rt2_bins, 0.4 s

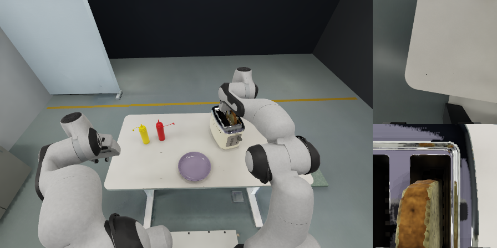R 693 -214 225, -1 -2 -100, 26 -97 1, 46. L 346 473 251, -1 0 -100, 19 -98 0, 35. Camera -83 61 961, 68 2 -74, 0 -100 -2

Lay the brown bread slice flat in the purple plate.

0 128 128 128 129 128 128 164 128 128 128 128 128 128 137
